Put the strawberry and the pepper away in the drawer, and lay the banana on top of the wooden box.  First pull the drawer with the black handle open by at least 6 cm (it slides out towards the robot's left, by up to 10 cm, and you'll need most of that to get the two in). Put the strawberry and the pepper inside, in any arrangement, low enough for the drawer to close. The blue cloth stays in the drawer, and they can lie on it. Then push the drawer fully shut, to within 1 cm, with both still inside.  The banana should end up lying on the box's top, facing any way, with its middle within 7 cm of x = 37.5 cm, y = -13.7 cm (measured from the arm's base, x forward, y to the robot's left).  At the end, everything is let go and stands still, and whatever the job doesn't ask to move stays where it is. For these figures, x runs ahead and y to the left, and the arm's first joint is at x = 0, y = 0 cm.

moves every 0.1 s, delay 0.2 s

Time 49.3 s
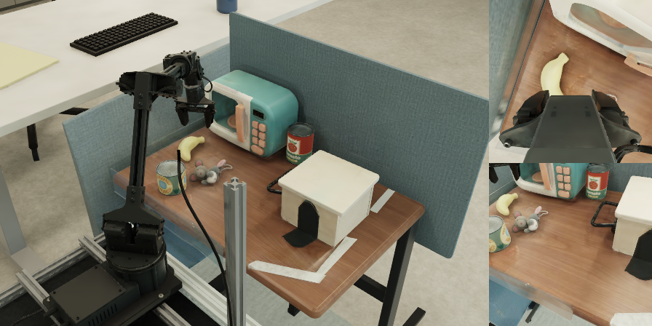C535 R470664519508600500405507531055

R478512502500503507500
R477513502500503507500
R478512503500503507500
R478509502500502507500
R479506502500501507500
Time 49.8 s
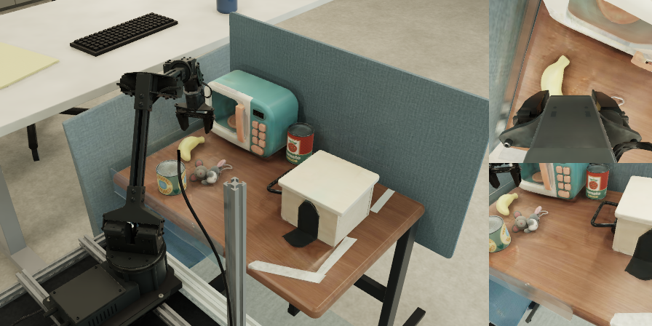C535 R469668519507600501407507536055

R479505502500500507500
R479504502500501506500
R479504502500501506500
R479505502500500507500
R484503502500500505500
R492502501
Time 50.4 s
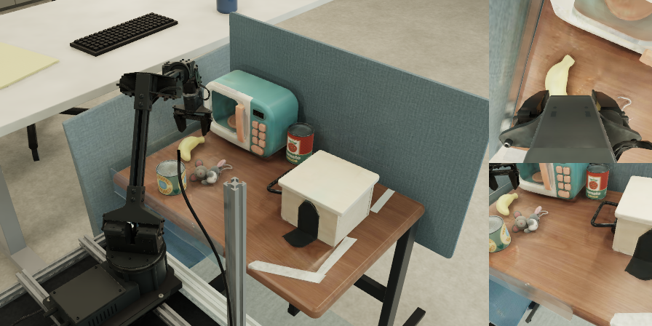C535 R465669520503600501407502536055

R496501500
R498500500
hold
hold
hold
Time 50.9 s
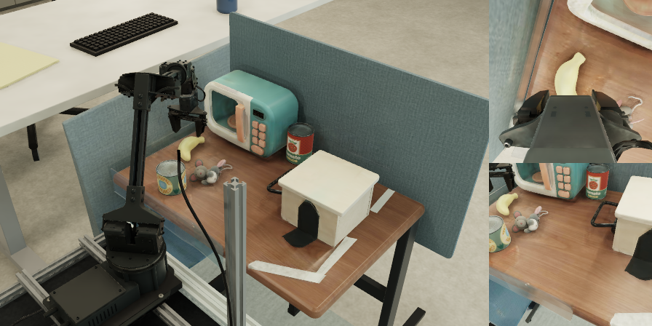C535 R464669520501600501407501536055

R498511499
R496521499
R497525499
R498526499
R499520499
R500515499
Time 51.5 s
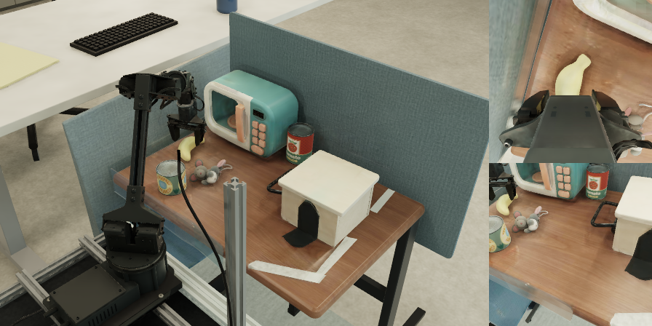C535 R463678520501600502407501537055

R500507500500499500494
R500503499500499500494
R500501500500500500487
R499500500500500500487
R500499500500500500487
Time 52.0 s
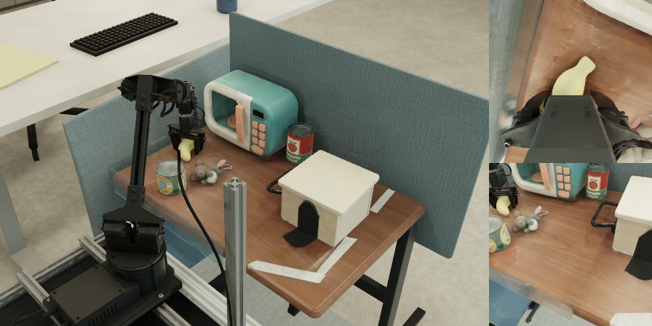C535 R463682520501600501407501537046

R500499500500499500487
R500500500500500500487
R500500500500500500494
R500500500500500500494
R500486500500500500494
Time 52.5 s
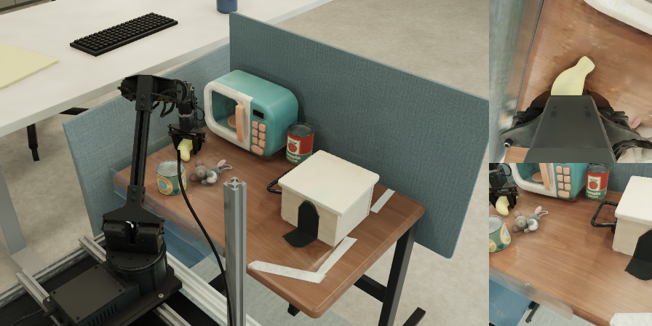C535 R463682520501600501407501537042

R501473500500500500504
R501466501
R501460503
R501473502
R502488502
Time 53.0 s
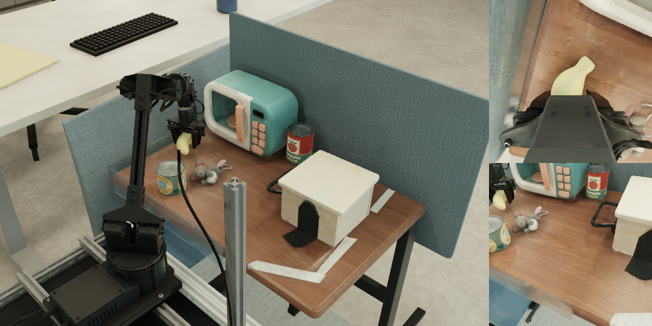C535 R463674519501600499407501536042

R502495500
R502495500
R502496500
R502496500
R501496500
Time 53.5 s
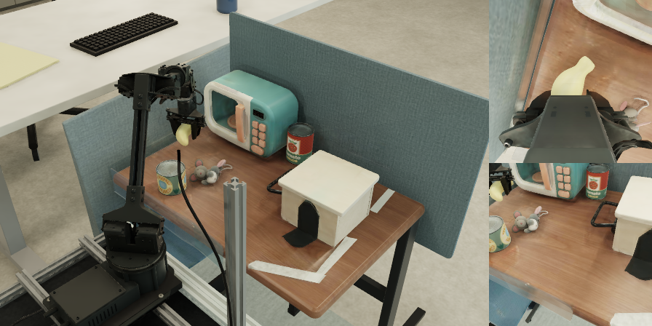C535 R463671520501600500407501536042

R501498500
hold
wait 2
R501477499
R503453499
R509448498
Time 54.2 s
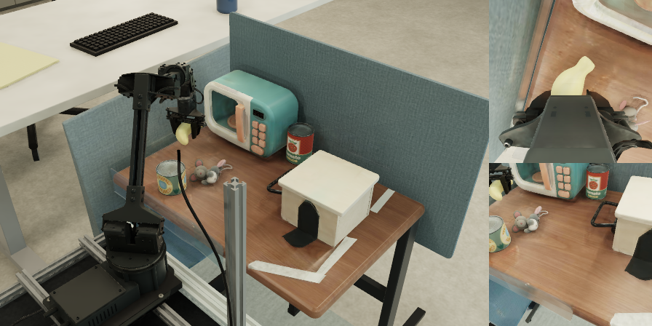C535 R463669519500600498407501536042

R514454493
R522474484
R529489480
R530496478
R531499478
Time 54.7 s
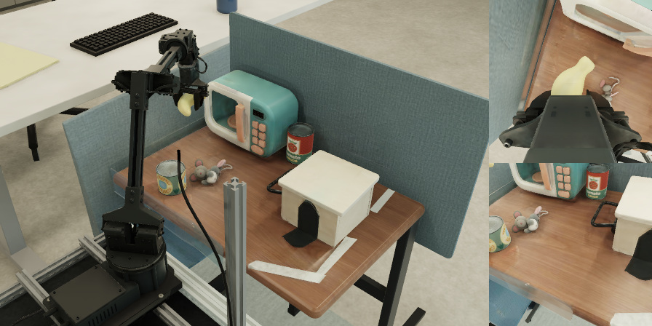C535 R469649514501600499407501536042

R531500478
R532500477
R522500485
R522500485
R526502480
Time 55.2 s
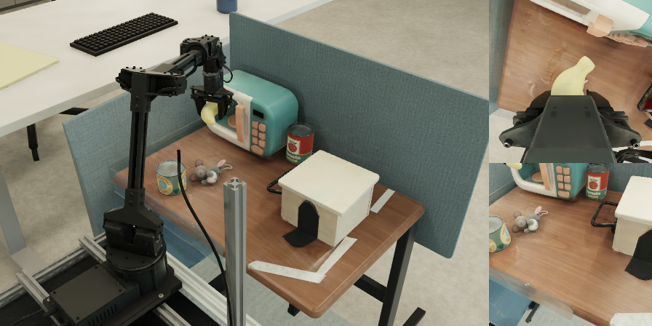C535 R482649503500600498407501537042

R530502476
R522500484
R522500485
R526502481
R530502476
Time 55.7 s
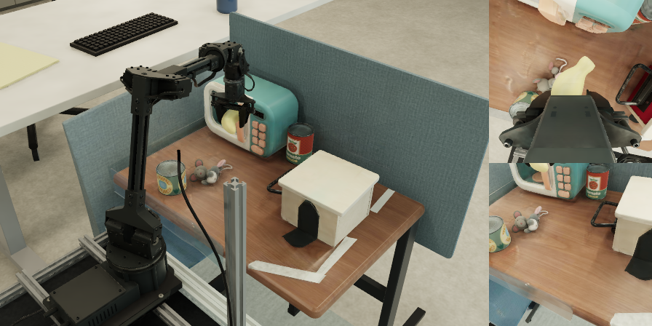C535 R493649495501600499407501536042

R522501483
R521502484
R526502480
R529502477
R522502483
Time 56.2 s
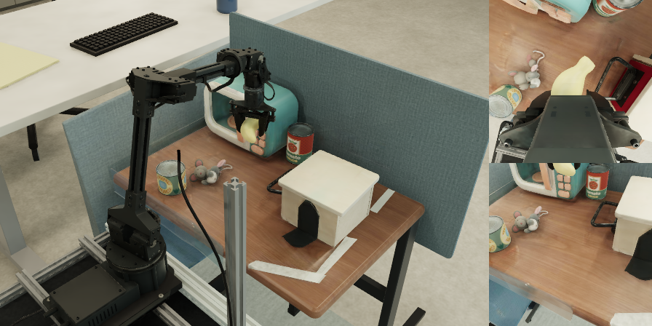C535 R506649484500600499406501535042

R521502483
R525503479
R530503476
R522503483
R521503483
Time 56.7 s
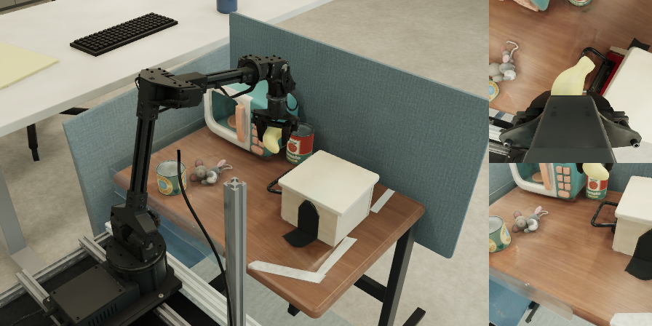C535 R517649474501600499407501536042

R526502480
R530504477
R522506482
R520506482
R523505480
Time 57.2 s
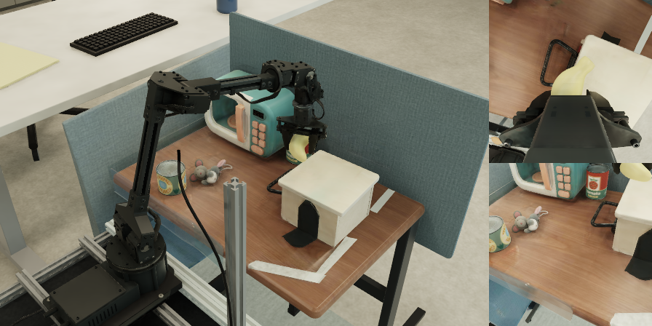C535 R528648467503600501407503537042

R524506480
R520507482
R514511487
R510514491
R509514494
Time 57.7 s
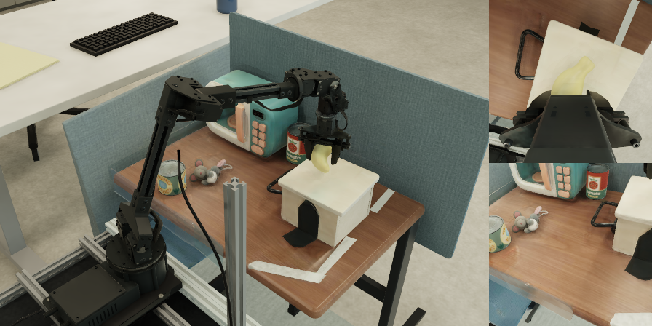C535 R537649459502600501407502537042

R506511496
R503511498
R503511499
R502512500
R501513500
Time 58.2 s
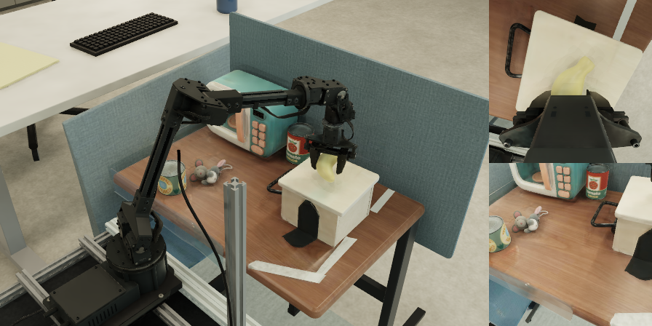C535 R539652458502600500407502537042

R501513499
R501513499
R501510499
R501507499
R501506500
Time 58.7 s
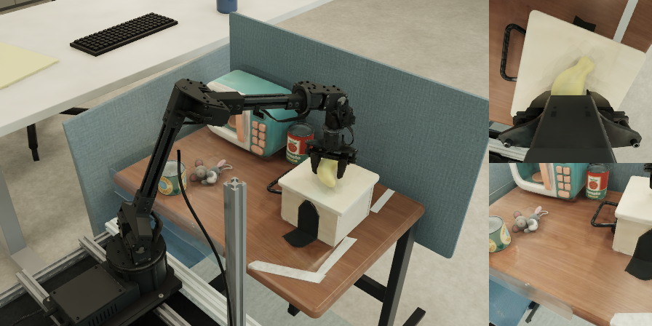C535 R539655458502600500407502537042

R501506500
R501506499
R501505499
R500504500
R500503500
hold
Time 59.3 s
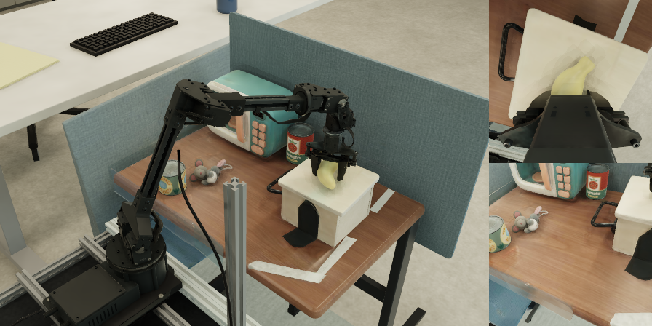C535 R539656457501600500407501537042

hold
hold
hold
R500500500500500500515
R500500500500500500515
R500500500500500500509
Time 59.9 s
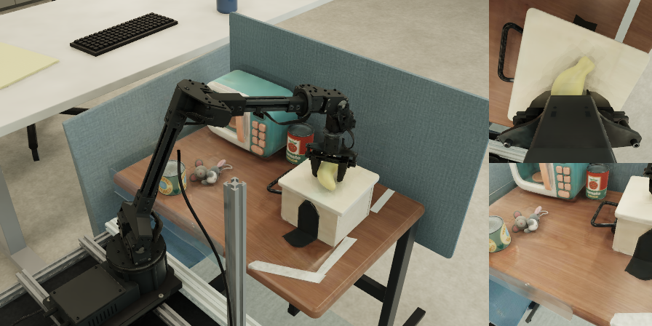C535 R539656457501600500407501537050

hold
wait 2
R500487500
R499474501
R499467501
R500465501
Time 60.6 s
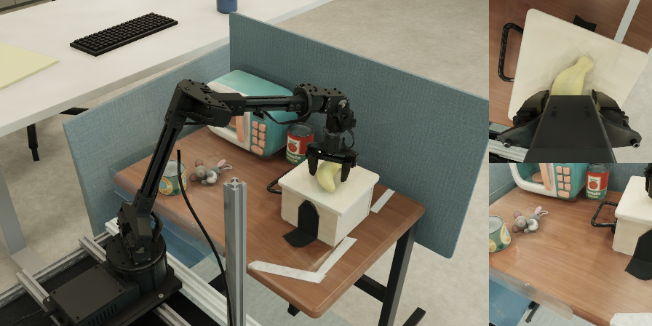C535 R539653458500600500407500536055

R499461501
R499458502
R499473502
R499489501
R498496501
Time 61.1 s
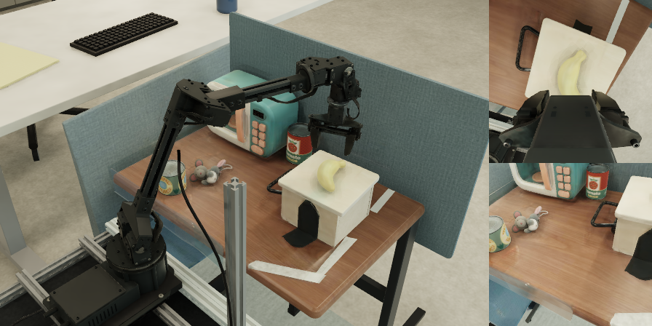C535 R540639458501600501407501535055

R498496500
R498496500
R498496500
R499497500
R500497500
R500498499
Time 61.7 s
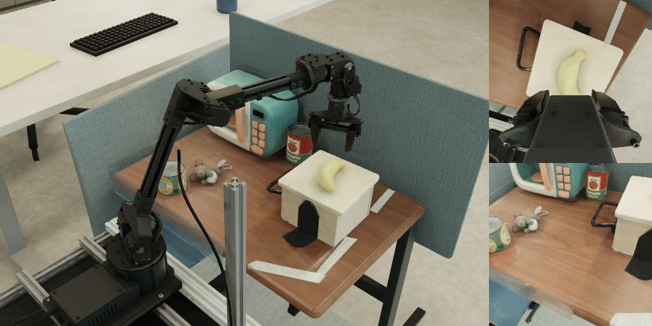C535 R539638458500600500407500535055

hold
hold
hold
hold
hold
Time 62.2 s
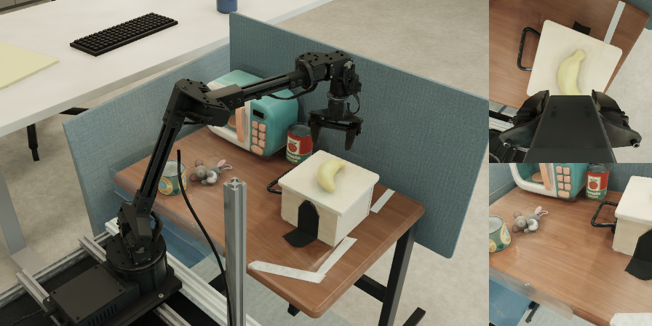C535 R539638458501600500407501536055

hold
hold
hold
hold
hold
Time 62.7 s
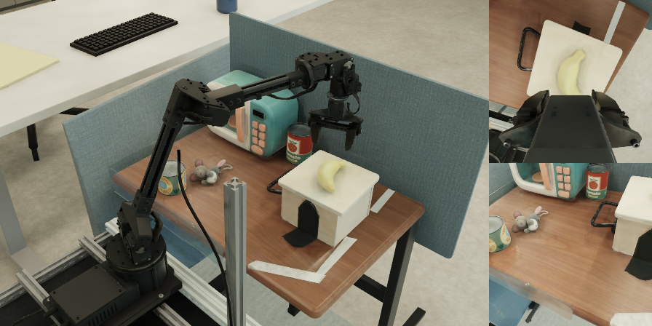C535 R539638458501600501407500536055

hold
hold
hold
hold
hold
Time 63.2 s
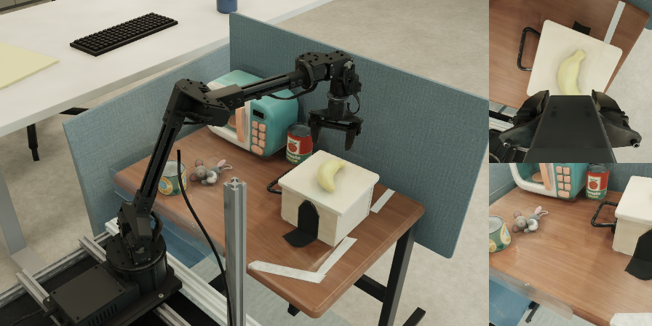C535 R539638458501600501407500536055

done
